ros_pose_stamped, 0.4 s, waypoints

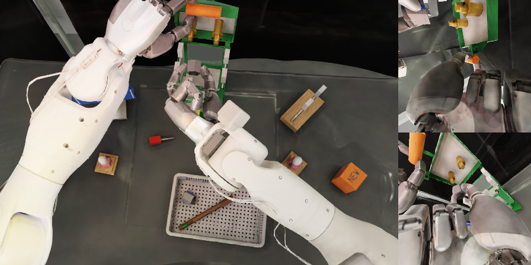R 592 27 271, 99 -10 7, -9 -99 -10, 26, tips -47 -76 198, -45 -112 198, -25 -77 96, -5 -80 91, 13 -87 82. L 659 31 378, 60 -70 -39, 49 -6 87, 18, tips -43 82 193, -43 109 194, -25 77 98, -4 79 93, 14 85 83. Camera 237 13 950, 30 0 -95, 1 -100 0
right_pose: {position: {x: 0.5915, y: 0.0267, z: 0.2706}, orientation: {x: 0.679, y: -0.067, z: 0.731, w: 0.000}}
right_gripper: {position: 0.0257}
right_thumb: {thumb_x: -0.0472, thumb_y: -0.0765, thumb_z: 0.1977}
right_index: {index_x: -0.0454, index_y: -0.1116, index_z: 0.1980}
right_middle: {middle_x: -0.0255, middle_y: -0.0774, middle_z: 0.0964}
right_ring: {ring_x: -0.0052, ring_y: -0.0804, ring_z: 0.0908}
right_little: {little_x: 0.0128, little_y: -0.0866, little_z: 0.0815}
left_pose: {position: {x: 0.6587, y: 0.0308, z: 0.3779}, orientation: {x: 0.722, y: 0.418, z: 0.102, w: 0.542}}
left_gripper: {position: 0.0177}
left_thumb: {thumb_x: -0.0426, thumb_y: 0.0815, thumb_z: 0.1935}
left_index: {index_x: -0.0426, index_y: 0.1089, index_z: 0.1940}
left_middle: {middle_x: -0.0253, middle_y: 0.0771, middle_z: 0.0979}
left_ring: {ring_x: -0.0040, ring_y: 0.0790, ring_z: 0.0932}
left_little: {little_x: 0.0143, little_y: 0.0848, little_z: 0.0825}

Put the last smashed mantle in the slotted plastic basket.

right_pose: {position: {x: 0.5128, y: -0.0145, z: 0.2463}, orientation: {x: 0.691, y: -0.141, z: 0.700, w: -0.110}}
right_gripper: {position: 0.0109}
right_thumb: {thumb_x: -0.0473, thumb_y: -0.0762, thumb_z: 0.1978}
right_index: {index_x: -0.0453, index_y: -0.1114, index_z: 0.1979}
right_ring: {ring_x: -0.0052, ring_y: -0.0803, ring_z: 0.0908}
left_pose: {position: {x: 0.6587, y: 0.0308, z: 0.3779}, orientation: {x: 0.722, y: 0.418, z: 0.101, w: 0.542}}
left_gripper: {position: 0.0000}
left_thumb: {thumb_x: -0.0426, thumb_y: 0.0813, thumb_z: 0.1936}
left_index: {index_x: -0.0425, index_y: 0.1087, index_z: 0.1939}
left_ring: {ring_x: -0.0041, ring_y: 0.0790, ring_z: 0.0931}
